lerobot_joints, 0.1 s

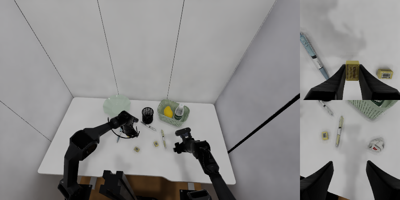R joints 12 63 -43 3 48 -10, 244 -243 180, 43 15 -89, 35 -94 1, 59. L joints -34 118 -88 2 62 -7, 340 74 59, 1 0 -100, -47 -88 0, 21. Camera -83 -67 965, 63 2 -78, 5 -100 2
{"right_j1.pos": 12.0, "right_j2.pos": 62.7, "right_j3.pos": -42.9, "right_j4.pos": 2.8, "right_j5.pos": 47.6, "right_j6.pos": -10.0, "right_grip.pos": 59, "left_j1.pos": -34.3, "left_j2.pos": 117.8, "left_j3.pos": -88.0, "left_j4.pos": 1.6, "left_j5.pos": 62.2, "left_j6.pos": -7.3, "left_grip.pos": 21}

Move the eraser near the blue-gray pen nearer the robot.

{"right_j1.pos": 11.8, "right_j2.pos": 62.5, "right_j3.pos": -43.1, "right_j4.pos": 3.6, "right_j5.pos": 47.5, "right_j6.pos": -10.1, "right_grip.pos": 61, "left_j1.pos": -35.0, "left_j2.pos": 116.2, "left_j3.pos": -87.2, "left_j4.pos": 1.5, "left_j5.pos": 63.8, "left_j6.pos": -7.5, "left_grip.pos": 16}
